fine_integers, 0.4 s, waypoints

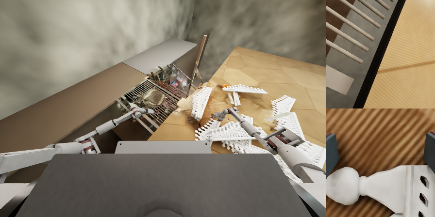R 645 -607 12, 31 -23 -92, -60 -80 0, 63. L 635 72 145, 37 -50 -78, -21 -87 45, 78. Base. Camera 114 -1 956, 59 0 -81, 0 -100 0
64476,-60746,1227,28140,-9470,5598,6274,63468,7199,14528,25650,-1553,5742,7820,0,0,0

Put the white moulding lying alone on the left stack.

64467,-60749,1214,28142,-9465,5596,6159,63468,7192,14547,25643,-1554,5748,7820,-1707,908,117
